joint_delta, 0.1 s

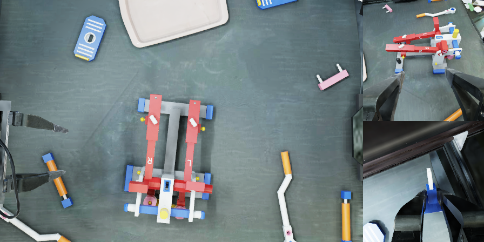R joints -58 2 47 117 -32 -73, 344 -365 46, 58 -20 -79, -35 -94 -2, 12. L joints -10 -51 59 15 24 -15, -24 192 223, -5 -86 -51, -100 8 -4, 58. Camera 3 6 871, 3 -2 -100, 0 -100 2

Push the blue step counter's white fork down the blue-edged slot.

R507479486549510484488 L544596384468558546501
